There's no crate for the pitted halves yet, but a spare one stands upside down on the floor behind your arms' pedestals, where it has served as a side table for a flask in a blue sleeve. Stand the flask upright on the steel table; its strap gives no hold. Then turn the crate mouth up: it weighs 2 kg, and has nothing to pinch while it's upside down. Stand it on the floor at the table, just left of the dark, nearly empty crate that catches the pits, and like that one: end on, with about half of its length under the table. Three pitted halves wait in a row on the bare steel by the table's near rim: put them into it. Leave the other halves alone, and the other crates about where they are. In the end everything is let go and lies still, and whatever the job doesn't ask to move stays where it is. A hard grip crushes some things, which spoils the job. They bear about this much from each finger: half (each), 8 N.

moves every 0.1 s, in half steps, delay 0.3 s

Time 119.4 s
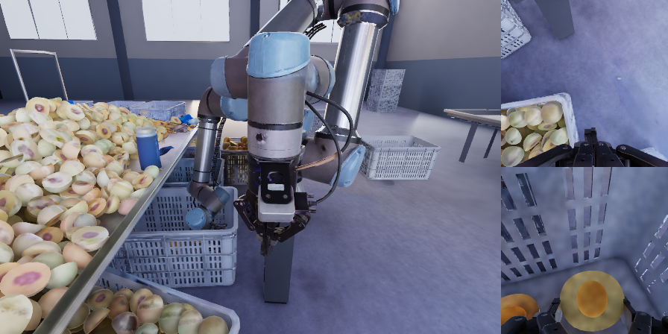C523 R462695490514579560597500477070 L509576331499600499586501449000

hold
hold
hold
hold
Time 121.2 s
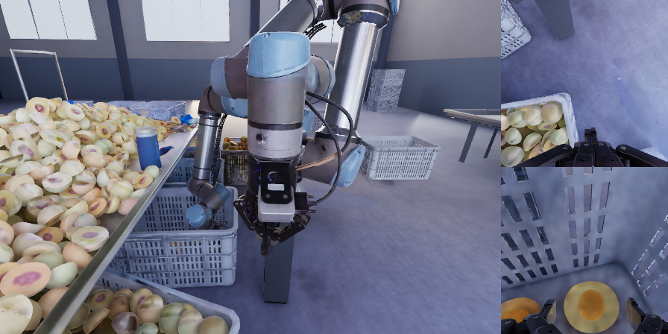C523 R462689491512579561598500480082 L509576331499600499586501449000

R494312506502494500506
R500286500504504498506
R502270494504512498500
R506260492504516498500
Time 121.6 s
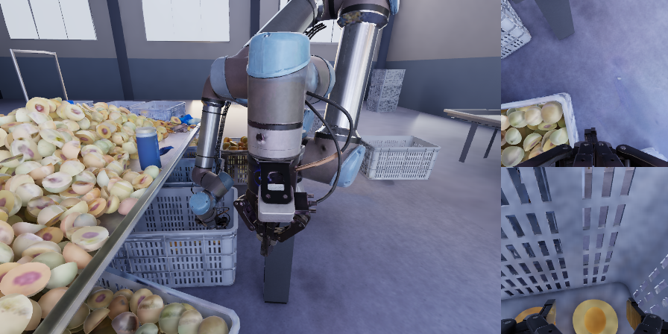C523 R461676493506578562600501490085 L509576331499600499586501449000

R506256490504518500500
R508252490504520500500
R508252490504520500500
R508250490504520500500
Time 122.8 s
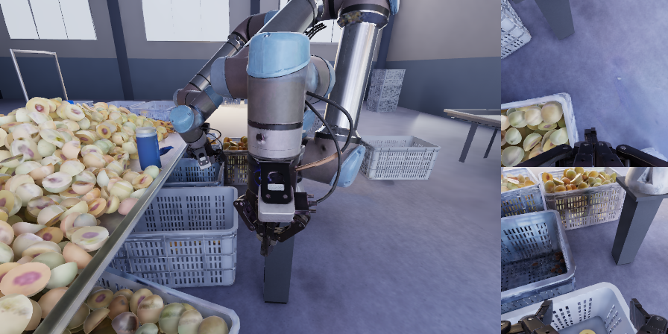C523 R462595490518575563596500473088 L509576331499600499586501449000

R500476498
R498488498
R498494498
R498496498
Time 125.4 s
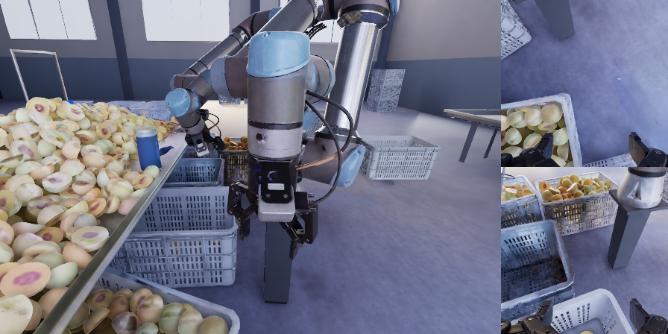C523 R462585489519576563595500470088 L510576331499600500586501449087

hold
hold
hold
hold
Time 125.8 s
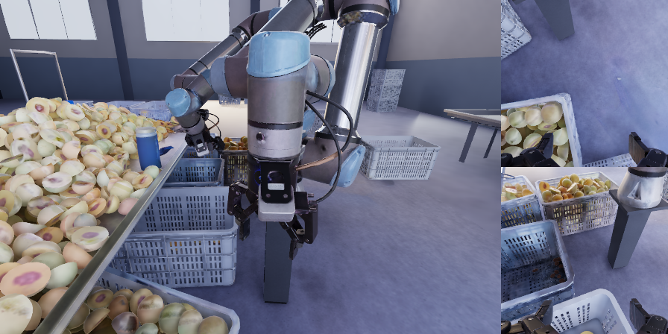C523 R462585489519576563595501470088 L510576331499600499586501449087

hold
hold
hold
hold
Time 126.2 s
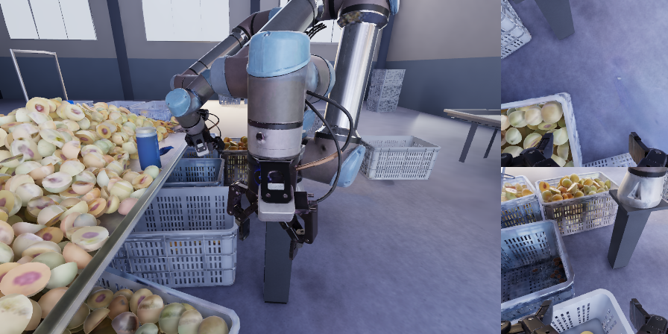C523 R462585489519576563595501470088 L509576331499600499586501449087

hold
hold
hold
hold
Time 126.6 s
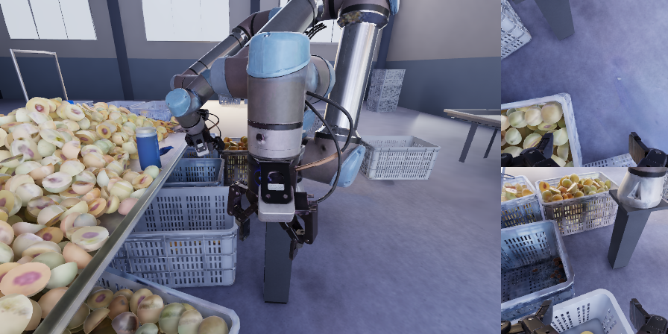C523 R462585489519576563595500470088 L510576331499600499586501449087

done
